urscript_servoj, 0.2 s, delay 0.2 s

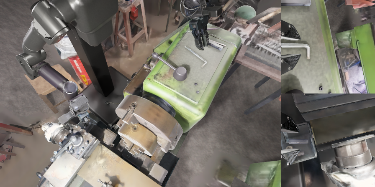R joints 34 -25 -5 -113 -105 -14 -75, 171 -424 -270, -3 -20 -98, -99 11 0, 35. L joints -69 74 -57 -114 129 52 55, 504 289 100, 57 -7 -82, -12 -99 0, 31. Camera 661 -423 833, -28 33 -90, 76 65 0
servoj([0.5874, -0.4369, -0.0834, -1.9675, -1.8249, -0.2474, -1.3077]) # right
rq_move(168) # right
servoj([-1.2128, 1.2905, -0.9983, -1.9933, 2.2454, 0.9024, 0.9590]) # left
rq_move(179) # left

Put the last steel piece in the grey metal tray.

servoj([0.6039, -0.4433, -0.0982, -2.0017, -1.8289, -0.2498, -1.3270]) # right
rq_move(155) # right
rq_move(175) # left
